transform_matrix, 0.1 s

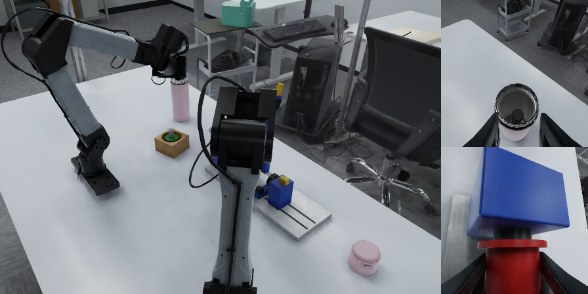R 328 68 76, 32 66 -68, 89 4 45, 44. L 357 425 205, 62 61 -49, 71 -71 1, 37. Camera -234 -591 692, 50 66 -56, 79 -61 0
right matrix: -0.327 0.890 0.318 0.328 0.750 0.039 0.660 0.068 0.575 0.454 -0.680 0.076; gripper: 0.044
left matrix: 0.347 0.708 0.616 0.357 0.353 -0.707 0.613 0.425 0.869 0.005 -0.495 0.205; gripper: 0.037

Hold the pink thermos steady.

right matrix: -0.332 0.887 0.321 0.328 0.748 0.040 0.663 0.071 0.575 0.461 -0.676 0.077; gripper: 0.004
left matrix: 0.347 0.708 0.615 0.357 0.353 -0.707 0.613 0.425 0.869 0.004 -0.496 0.205; gripper: 0.038
